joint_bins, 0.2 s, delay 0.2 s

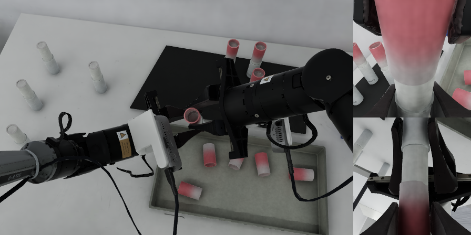R joints 23 107 -89 46 61 69, 355 1 198, 7 71 -70, -89 -28 -36, 24. L joints -24 111 -48 44 -55 -7, 383 1 124, 53 -83 -20, -84 -46 -30, 23. Camera 91 -12 681, 47 8 -88, 17 -99 0

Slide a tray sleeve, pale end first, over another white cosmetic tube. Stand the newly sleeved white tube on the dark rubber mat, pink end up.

127 130 129 130 126 124 64 128 127 128 128 128 128 31
